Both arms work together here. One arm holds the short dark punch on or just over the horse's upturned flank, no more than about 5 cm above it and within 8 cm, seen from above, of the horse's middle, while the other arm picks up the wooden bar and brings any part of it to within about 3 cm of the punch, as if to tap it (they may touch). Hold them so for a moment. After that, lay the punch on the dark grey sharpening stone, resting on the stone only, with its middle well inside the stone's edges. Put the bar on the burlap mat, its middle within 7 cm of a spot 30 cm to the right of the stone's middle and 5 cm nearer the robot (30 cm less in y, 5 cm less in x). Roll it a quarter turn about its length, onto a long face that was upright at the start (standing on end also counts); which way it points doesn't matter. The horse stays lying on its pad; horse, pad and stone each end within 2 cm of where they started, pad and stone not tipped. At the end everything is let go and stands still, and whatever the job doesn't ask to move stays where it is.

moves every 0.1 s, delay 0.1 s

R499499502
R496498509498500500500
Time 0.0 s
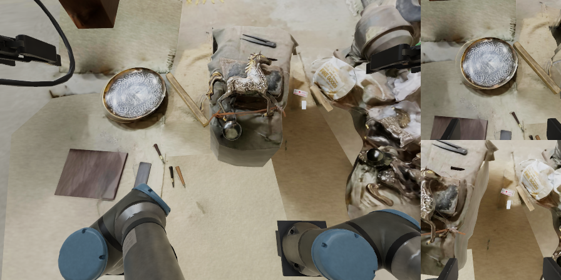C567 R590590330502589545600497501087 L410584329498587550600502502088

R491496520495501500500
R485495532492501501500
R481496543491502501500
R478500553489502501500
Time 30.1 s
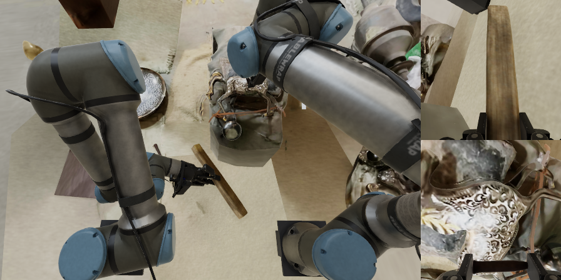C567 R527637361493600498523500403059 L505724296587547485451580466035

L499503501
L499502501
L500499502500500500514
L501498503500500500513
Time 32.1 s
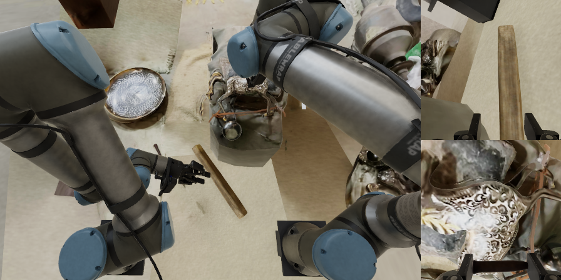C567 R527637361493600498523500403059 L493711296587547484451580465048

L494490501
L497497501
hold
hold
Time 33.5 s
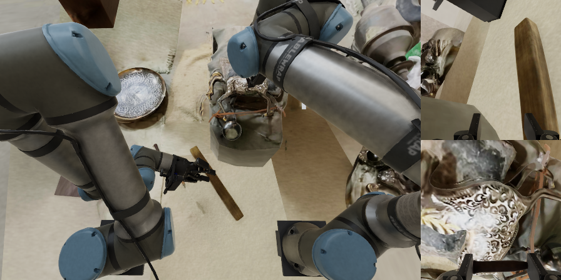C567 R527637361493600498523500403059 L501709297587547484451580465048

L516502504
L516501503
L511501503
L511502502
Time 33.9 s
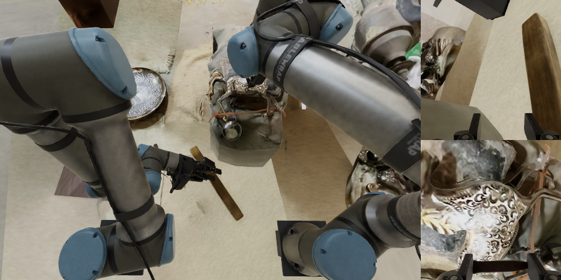C567 R527637361493600498523500403059 L506710298587547484451580465048

L512504502
L516505502
L516505502
L513508503
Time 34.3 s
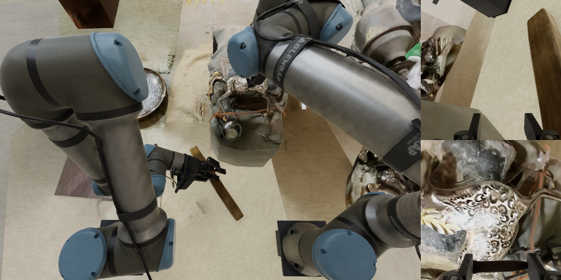C567 R527637361493600498523500403059 L511711299587547484451580465048

L509511504
L504511503
L502509501
L497505498
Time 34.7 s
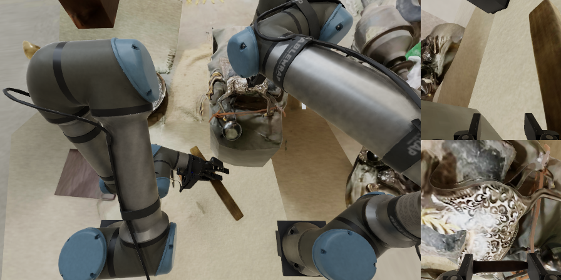C567 R527637361493600498523500403059 L513715300587547484451580465048

L494503496
L491500493
L490499493
L488498492
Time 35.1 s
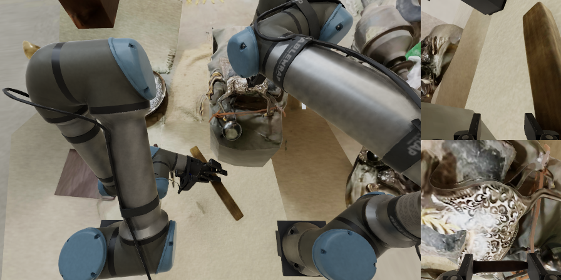C567 R527637361493600498523500403059 L511715298587547484451580465048

L488498492
L488497491
L488497492
L491497494
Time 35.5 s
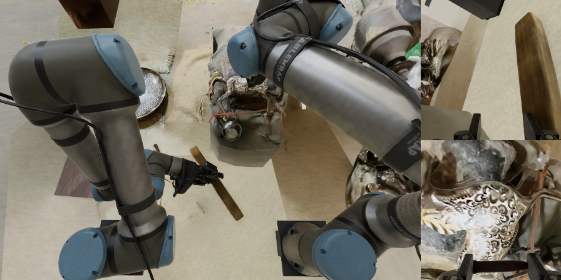C567 R527637361493600498523500403059 L506714295587547484451580465048

L491495495
L491493494
L489491493
L492489494
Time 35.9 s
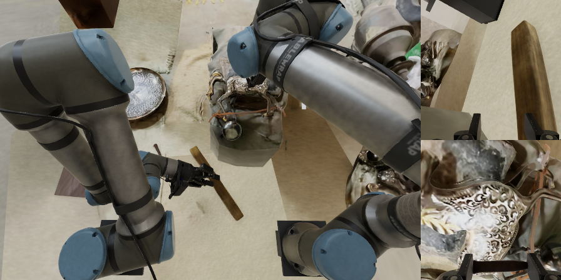C567 R527637361493600498523500403059 L503712292587547484451580465048

L494486496
L495484497
L495484497
L495485497
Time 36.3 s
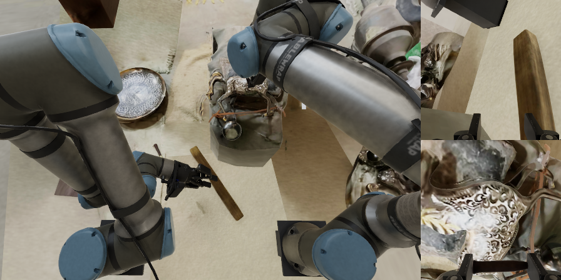C567 R527637361493600498523500403059 L501707291587547484451580465048

L497491498
L498497500
hold
hold
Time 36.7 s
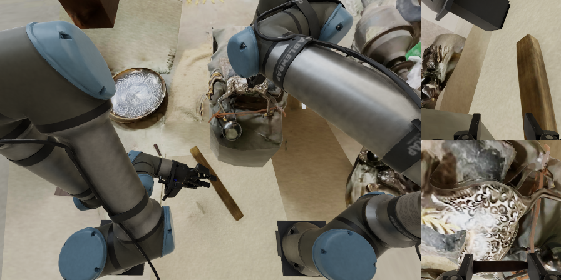C567 R527637361493600498523500403059 L500705291587547484451580465048

L497501503500500501500
L490504512500501505500
L478506525500503511500
L465505541500504518500
L454498555500503523500
L444483569501501528500
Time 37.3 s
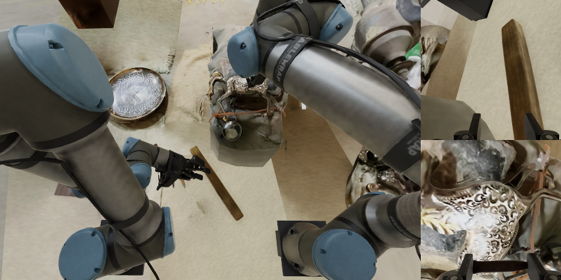C567 R527637361493600498523500403059 L489707304576563481435569467048

L436462578503498532500
L430436582506494535500
L429408579509489536500
L430381569511485535500
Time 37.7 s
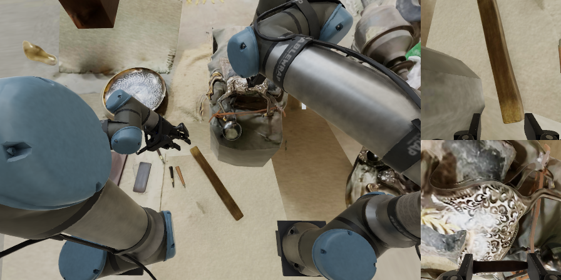C567 R527637361493600498523500403059 L465687333544589490414538466048

L457416540508490522500
L461404527510488521500
L460384515513484522500
L465394513512486519500
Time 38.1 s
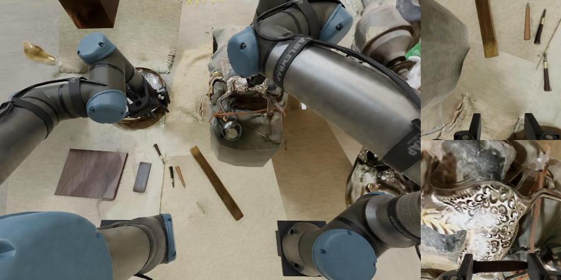C567 R527637361493600498523500403059 L447648347513599509413516454048

L470397497512486517500
L472390484514484516500
L476400486513486514500
L482415477512488511500
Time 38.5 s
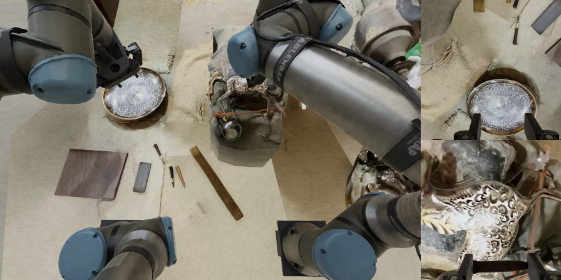C567 R527637361493600498523500403059 L436608344490596527421508440048

L484421472511488510500
L482408464514486510500
L489445475509492506500
L496476488504497502500
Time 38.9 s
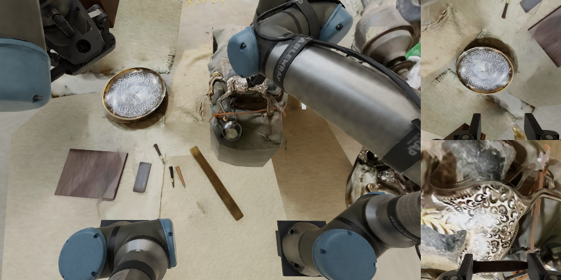C567 R527637361493600498523500403059 L431583334476590537429509431048

L499494497
hold
hold
hold
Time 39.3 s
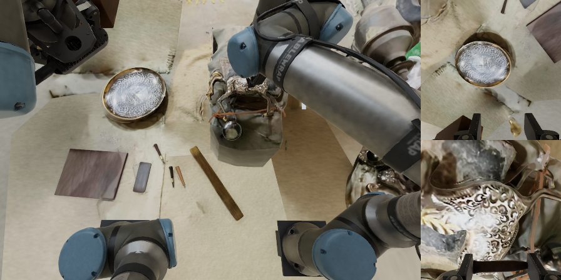C567 R527637361493600498523500403059 L431582333475590537429509430048

R482501492500497501490
R440501470499489505490
R393502438497480509490
R371501410495474512490
R416501435496483508490
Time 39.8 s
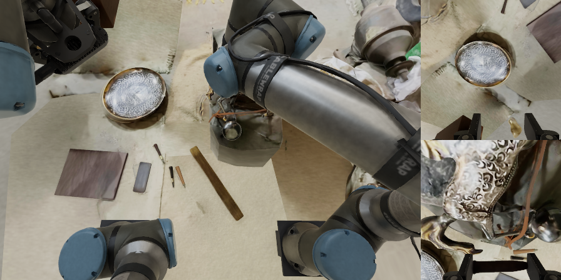C567 R495638344485599493542500409059 L431581333475590537429509430048

R434499437496485506490
R456499453497490504490
R463499460498491504490
R491500490
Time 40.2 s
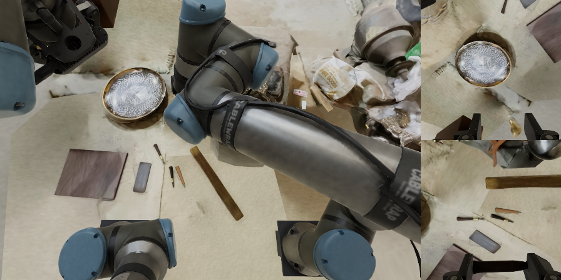C567 R475638325480597486556500417059 L431581333475590537429510430048

hold
hold
hold
R495505500
R480518501
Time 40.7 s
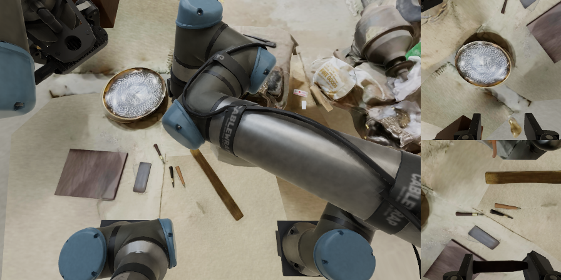C567 R474638325480597487556500417059 L431581333475590537429509430048

R458539500
R439561497
R427579491
R422595482499500501490
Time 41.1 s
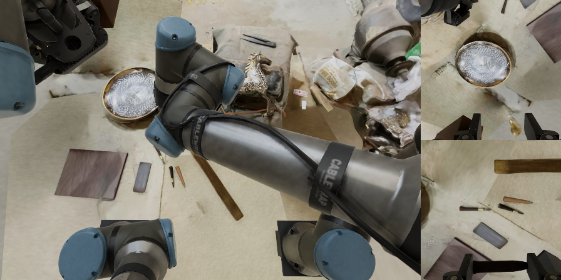C567 R455657324479597487556500417059 L431581333475590537429509430048

R424605473
R431611465
R442610459499500500490
R455604457
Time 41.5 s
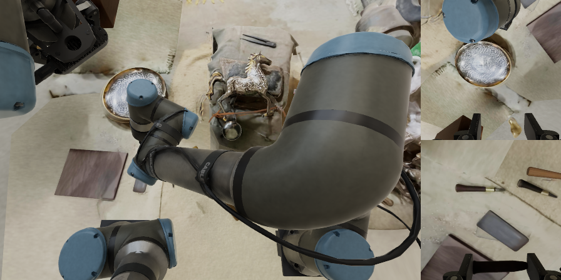C567 R429696313478597486556500417059 L431581333475590537429509430048

R469591459499501501490
R480571467
R490545479
R496520490
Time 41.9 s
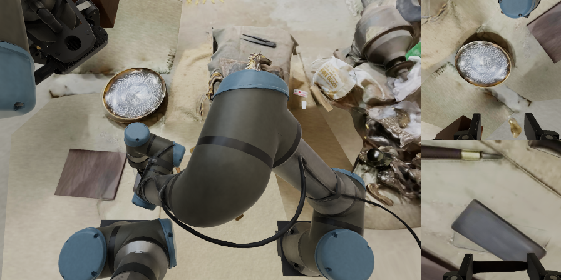C567 R420723301477596485555500417059 L431581333475590537429509430048

R499505498
hold
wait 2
R500506500
R500510500
